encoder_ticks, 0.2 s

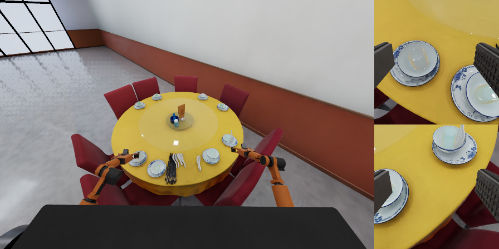R joints 111 -78 -87 -78 17 53 -9, 609 -383 243, 73 2 -68, 3 -100 0, 72. L joints -80 -86 106 -114 13 59 -19, 541 391 260, 73 -1 -68, 0 -100 0, 71. Torso joints 180. Base. Camera 54 3 1007, 73 0 -68, 1 -100 1
3312,1166,1061,1158,2243,2656,1945,72,1138,1065,3258,747,2199,2717,1832,71,180,0,0,2048

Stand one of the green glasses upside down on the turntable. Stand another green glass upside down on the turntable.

3312,1166,1062,1158,2243,2656,1945,72,1138,1065,3258,747,2199,2717,1832,71,180,10,1,2046
